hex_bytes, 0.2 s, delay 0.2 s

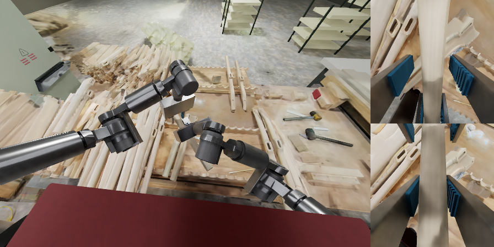R -4 506 320, -27 82 50, 88 1 48, 29. L -42 494 385, -6 99 13, 87 -1 49, 52. Base. Head 6 54. Camera 736, 0 81 58, 100 0 0

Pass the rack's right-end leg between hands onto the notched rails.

7FF8068027FB7FF807FFF7FE7F6803808800800D48800800800800800
